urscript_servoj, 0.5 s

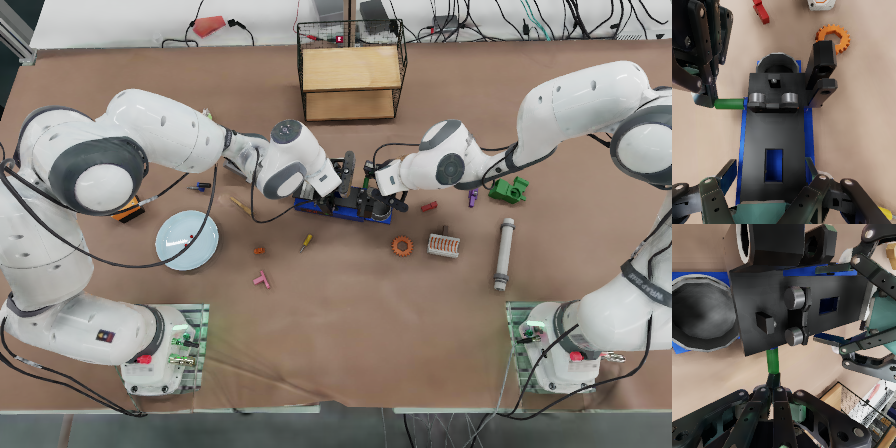R joints 3 40 37 -117 -118 167 -21, 449 -51 64, 39 45 -81, 19 82 55, 0. L joints -15 34 -32 -123 9 165 53, 386 47 43, -2 -31 -95, -98 17 -4, 79. Camera -57 34 1055, 33 2 -94, -1 -100 -2
servoj([0.0441, 0.6989, 0.6519, -2.0357, -2.0657, 2.9086, -0.3588]) # right
rq_move(255) # right
servoj([-0.2595, 0.6016, -0.5533, -2.1543, 0.1493, 2.8851, 0.9184]) # left
rq_move(12) # left

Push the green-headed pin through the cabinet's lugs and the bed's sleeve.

servoj([0.0285, 0.6693, 0.6187, -2.0331, -1.9160, 2.9968, -0.4157]) # right
servoj([-0.1655, 0.5283, -0.6522, -2.1809, 0.0976, 2.8132, 0.9549]) # left
